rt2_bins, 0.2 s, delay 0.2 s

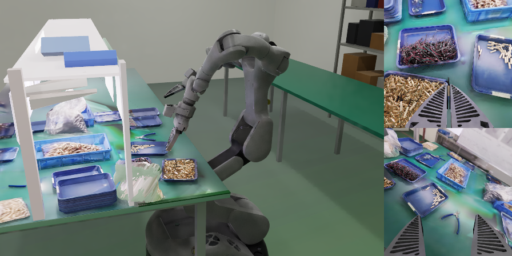R 366 -260 216, 76 2 -64, 34 -86 37, 119. L 477 36 82, 40 -7 -91, -16 -99 0, 4. Camera 948 1693 812, -32 -88 -34, -94 34 0

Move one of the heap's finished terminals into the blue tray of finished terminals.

0 128 128 128 128 128 128 2 133 100 125 128 128 98 250
